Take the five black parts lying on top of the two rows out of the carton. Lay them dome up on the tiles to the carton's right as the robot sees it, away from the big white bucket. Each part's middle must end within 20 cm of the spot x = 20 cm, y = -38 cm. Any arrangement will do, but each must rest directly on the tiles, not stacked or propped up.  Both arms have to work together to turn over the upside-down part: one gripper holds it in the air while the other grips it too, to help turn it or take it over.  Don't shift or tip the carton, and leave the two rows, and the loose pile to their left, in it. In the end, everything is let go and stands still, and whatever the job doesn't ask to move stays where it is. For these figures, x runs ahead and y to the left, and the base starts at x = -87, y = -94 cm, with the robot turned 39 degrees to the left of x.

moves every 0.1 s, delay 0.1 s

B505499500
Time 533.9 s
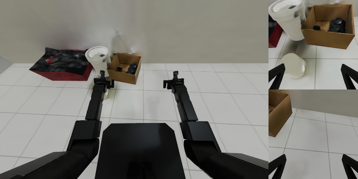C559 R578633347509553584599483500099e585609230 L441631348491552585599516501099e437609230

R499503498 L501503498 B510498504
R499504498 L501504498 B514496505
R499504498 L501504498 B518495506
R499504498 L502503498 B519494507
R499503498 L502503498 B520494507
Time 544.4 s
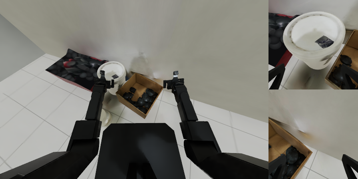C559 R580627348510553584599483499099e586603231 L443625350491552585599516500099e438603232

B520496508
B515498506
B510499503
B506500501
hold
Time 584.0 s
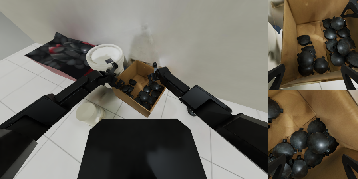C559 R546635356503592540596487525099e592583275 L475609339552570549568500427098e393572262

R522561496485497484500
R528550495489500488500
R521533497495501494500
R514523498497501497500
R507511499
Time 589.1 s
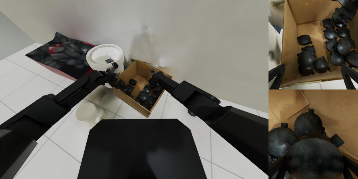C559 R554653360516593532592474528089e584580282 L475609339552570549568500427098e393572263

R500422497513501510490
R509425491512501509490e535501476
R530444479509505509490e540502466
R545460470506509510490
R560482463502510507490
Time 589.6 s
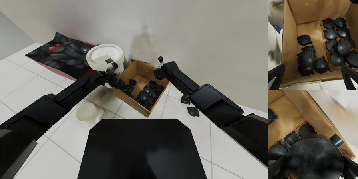C559 R558618356504588548597485518089e602580270 L475609339552570549568500427098e393572263

R565491463502510506490
R563501463501510507490
R563505464501511507490
R558523470498512506490
R551538475494513505490
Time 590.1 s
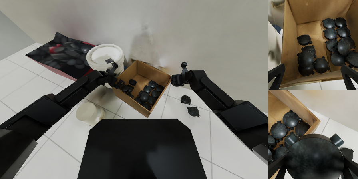C559 R587619337501588547600498501089e620578247 L475609339552570549568500427098e393572263

R536558484489512504490
R526571491486512503490
R513577496486511505490
R507576500486510505490
R508569500487510503490
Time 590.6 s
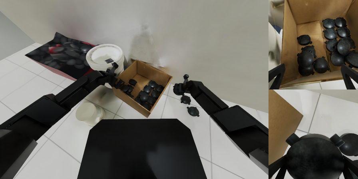C559 R598648332500595531598505483089e616582244 L475609339552570549568500427098e393572263

R509565499488510502490e469514529
R508556496489508502490
R507549495491507502490
R509534497495505500490
R509526496497503500490
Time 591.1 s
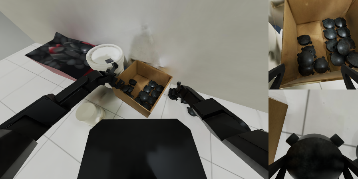C559 R599674333498598517596507472089e604587257 L475609339552570549568500427098e393572263

R504520496
R502516496
R501508499
R501503500
hold
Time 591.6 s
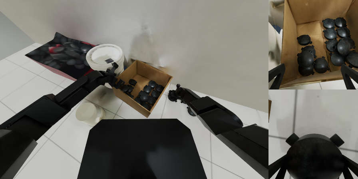C559 R601681332498599515595506471089e600587262 L475609339552570549568500427098e393572263

hold
hold
R500501501500501500514
R500501501500501500512
R499500501500500500511
hold
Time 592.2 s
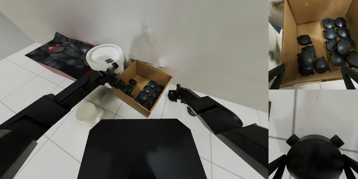C559 R601681332498599515595506471098e600586262 L475609339552570549568500427098e393572263

R499501499
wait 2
R503495498
R507488496
R506480500
R509480497
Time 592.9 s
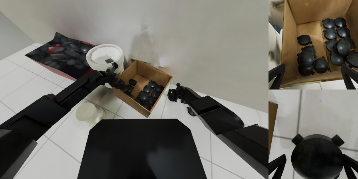C559 R600679333498599515595507471099e601586262 L475609339552570549568500427098e393572263

R505488498
R500494502
hold
R503500498
R503500498
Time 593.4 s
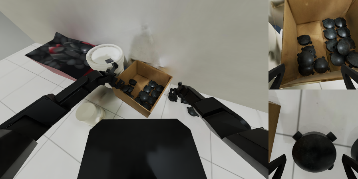C559 R601674332498599516596506472099e604586258 L475609339552570549568500427098e393572263

R503500498
R503500498
R503500498
R503501498
R503501498
R503501499
R502501499
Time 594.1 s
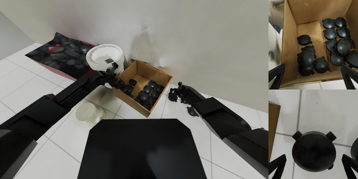C559 R601674332498599516596506471099e604586258 L475609339552570549568500427098e393572263

R502501499
R502494499e501494498 L500494500e500494500
R502487499e501487498 L500486500e500487500
R503482500e499481499 L500480500e500481499
R500478498e498475500 L500476499e501476498
R498471498e498468500 L501469499e501469499
R498466499e498463500 L501465499e501464499
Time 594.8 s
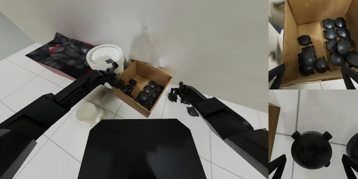C559 R602671333498599516596507473099e607585258 L474607336550570551571501429098e394570257

R498463500e497460501 L500461500e501461498
R501467500e495462501 L500464500e502463498
R501474499e492468501 L502472499e503469496
R499480498e490472502 L502478498e504473496
R500483497e490474502 L501482497e504476495
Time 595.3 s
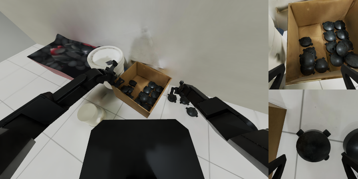C559 R601668332498599517596507473099e607583256 L472604336550570551570501429098e392568258

R499485496e491477502 L502483498e504479496
R498485497e493479501 L501484498e503481496
R498484499e496480501 L502487496e503483497
R499484499e497482501 L504486497e503486498
R499486500e498484501 L504488498e503488498
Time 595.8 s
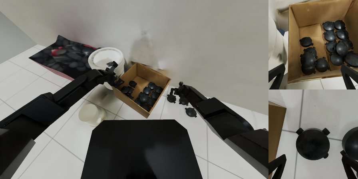C559 R601674335498599516596506474099e606588260 L472609339550570551570502428098e392572260

R499489500e498487501 L504491498e503491498
R498492500e498490501 L504494498e503494498
R498496501e497494501 L504497498
Re496495501 L503500498
Re496495501 L503500498
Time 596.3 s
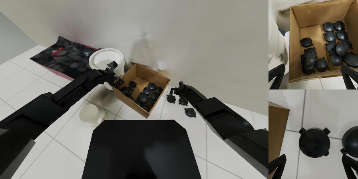C559 R598673335497599516596507473099e604587260 L470609339550570551570502429098e390571260

Re496495501 L502500499
Re496495501 L502499499
Re496495501 L503499499
Re496495501 L503500499
Re496495501 L503500498
Re496496501 L502500499
Re495496501 L502499499
Re495496501 L502499499
R500490500503499499500 L502499499
R500480500505498498500 L503499499
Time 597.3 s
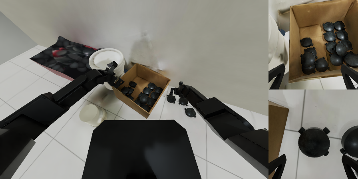C559 R598674335497599516596507473099e604587260 L470609339550570551570502429098e390571260

R493460496510495497500 L502499499
R487445495514494496500 L503499499
R475431492518491496500 L503499499
R468426492519490496500 L503500499
R453431494519490497500 L502499499
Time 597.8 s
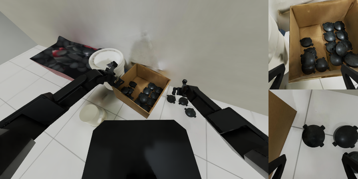C559 R595654329505594532598501481099e613587245 L470609339550570551570502429098e390571260

R444438496517491497500 L502499499
R430459500512491500500 L503499499
R417478502507491503500e464526510 L503499499
R411493505504493504500e452531518 L503499499
R415496509504495504500 L502499499
